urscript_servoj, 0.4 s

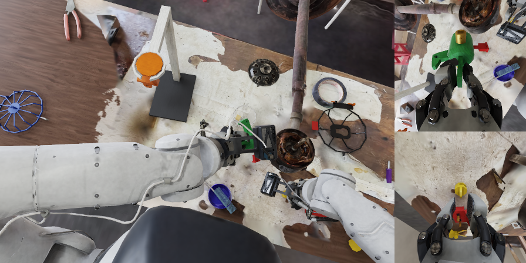R joints -105 33 102 -129 -4 -30 57, 288 -302 54, 1 1 -100, 99 -15 0, 22. L joints 104 73 -145 -120 -40 7 -25, 358 -69 272, 48 -47 -74, -87 -35 -34, 9. Camera 203 4 833, 27 7 -96, 26 -97 0
servoj([-1.8304, 0.5773, 1.7855, -2.2485, -0.0666, -0.5233, 0.9970]) # right
rq_move(208) # right
servoj([1.8126, 1.2733, -2.5351, -2.0858, -0.6990, 0.1282, -0.4446]) # left
rq_move(237) # left

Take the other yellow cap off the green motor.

servoj([-1.6595, 0.5676, 1.7995, -2.2805, 0.0098, -0.5735, 1.0326]) # right
servoj([1.9112, 1.1389, -2.5110, -2.0763, -0.8432, 0.0938, -0.4152]) # left
rq_move(255) # left
